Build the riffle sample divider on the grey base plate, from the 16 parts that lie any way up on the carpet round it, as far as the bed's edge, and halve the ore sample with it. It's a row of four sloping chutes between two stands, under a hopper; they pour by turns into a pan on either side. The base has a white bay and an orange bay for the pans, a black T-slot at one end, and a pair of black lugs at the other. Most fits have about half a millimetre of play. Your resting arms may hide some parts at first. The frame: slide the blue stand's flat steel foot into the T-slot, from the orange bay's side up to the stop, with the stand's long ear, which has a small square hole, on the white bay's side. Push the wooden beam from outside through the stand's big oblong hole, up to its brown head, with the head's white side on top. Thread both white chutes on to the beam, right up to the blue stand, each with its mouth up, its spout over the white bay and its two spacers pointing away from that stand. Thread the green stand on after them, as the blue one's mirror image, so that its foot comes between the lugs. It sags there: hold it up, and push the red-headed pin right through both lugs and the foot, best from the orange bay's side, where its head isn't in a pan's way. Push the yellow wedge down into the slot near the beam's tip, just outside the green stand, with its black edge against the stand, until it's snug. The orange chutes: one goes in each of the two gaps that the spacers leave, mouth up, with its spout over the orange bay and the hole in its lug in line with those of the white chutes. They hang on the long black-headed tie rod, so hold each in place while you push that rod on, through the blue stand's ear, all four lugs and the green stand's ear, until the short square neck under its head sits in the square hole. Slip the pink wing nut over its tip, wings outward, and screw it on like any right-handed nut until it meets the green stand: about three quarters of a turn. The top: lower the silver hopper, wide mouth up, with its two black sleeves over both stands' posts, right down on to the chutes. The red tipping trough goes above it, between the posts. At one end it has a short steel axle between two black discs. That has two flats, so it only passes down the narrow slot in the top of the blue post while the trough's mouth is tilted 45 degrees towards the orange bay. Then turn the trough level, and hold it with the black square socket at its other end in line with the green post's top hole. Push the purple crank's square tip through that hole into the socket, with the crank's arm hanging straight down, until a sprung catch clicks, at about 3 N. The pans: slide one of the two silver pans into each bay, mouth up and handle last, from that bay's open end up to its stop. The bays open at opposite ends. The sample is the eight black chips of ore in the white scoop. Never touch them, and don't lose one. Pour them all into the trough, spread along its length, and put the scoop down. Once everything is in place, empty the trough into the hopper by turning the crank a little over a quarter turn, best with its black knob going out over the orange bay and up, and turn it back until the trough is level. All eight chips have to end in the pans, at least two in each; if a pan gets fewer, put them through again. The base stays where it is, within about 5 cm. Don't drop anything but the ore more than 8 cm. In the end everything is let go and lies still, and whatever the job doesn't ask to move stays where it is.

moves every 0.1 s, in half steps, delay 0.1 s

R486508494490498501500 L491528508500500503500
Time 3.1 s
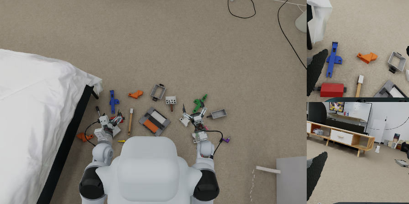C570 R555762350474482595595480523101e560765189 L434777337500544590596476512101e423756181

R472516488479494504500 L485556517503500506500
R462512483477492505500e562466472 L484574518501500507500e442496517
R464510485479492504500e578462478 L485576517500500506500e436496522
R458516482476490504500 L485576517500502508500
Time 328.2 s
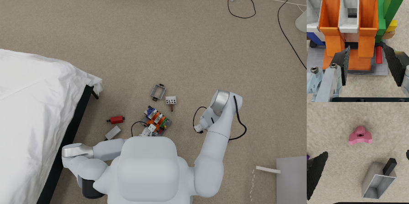C570 R604855327525596511452502588100e583692318 L504842324542574553579499438047e389759265

R502490490500478503500
R500494492499486501500e524492488
R500496497e526496487
R494498503
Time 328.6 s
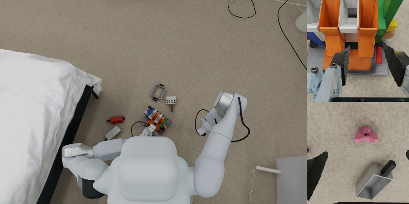C570 R605854325523596513443502582100e586690317 L504842324542574553579499438047e389759265

R493498504
R494498503
hold
hold
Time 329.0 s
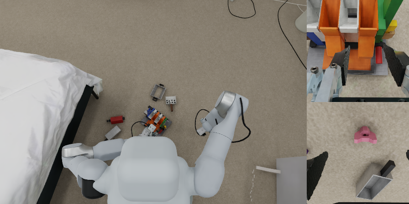C570 R604854325522597513443502582100e587690316 L504842324542574553579499438047e389759265

hold
hold
hold
R503506500500500500460
R504512502500500500460
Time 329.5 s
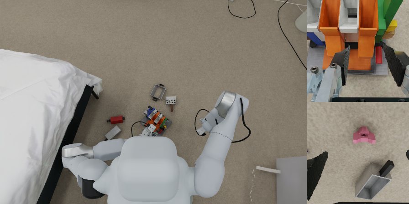C570 R604854326522597514443502582091e587691316 L504842324542574553579499438047e389759265

R504518502500500500466
R504520502500500500485e524520488
R506526503500500500495e529526484
R508532506
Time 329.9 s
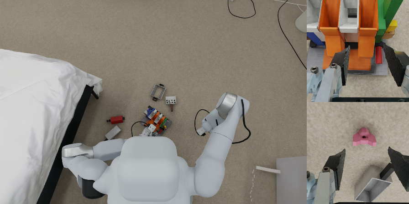C570 R605857326522597513443502582058e589694315 L504842324542574553579499438047e389759265

R507538507
R508538506
R507534504
R506528506e509528492
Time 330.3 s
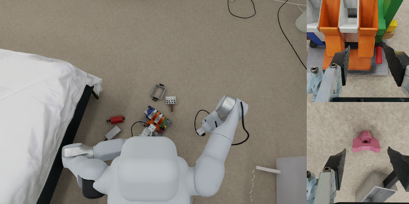C570 R606864327522597513443502582057e591700314 L504842324542574553579499438047e389759265

R504522504e509524492
R507518502
R506518500
R503514500
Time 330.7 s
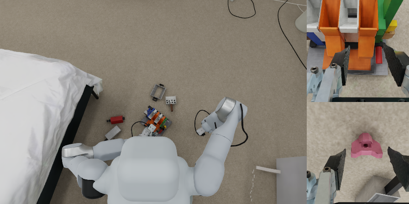C570 R607868328523596514443502582057e591704313 L504842324542574553579499438047e389759265

R501512501
R501514504
R503514503
R500510500
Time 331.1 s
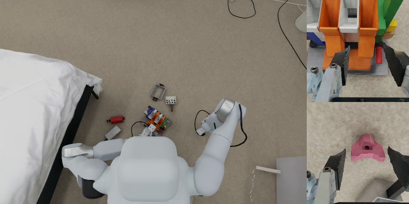C570 R608870328523596514443502582057e591706313 L504842324542574553579499438047e389759265

R500504500
hold
hold
hold
R500502500500500500470
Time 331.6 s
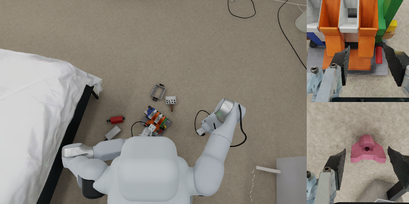C570 R607870328522596514443502582057e591707313 L504842324542574553579499438047e389759265

R499502499500500500470
R499502499500500500479
R500500500500500500488
R500500500500500500488
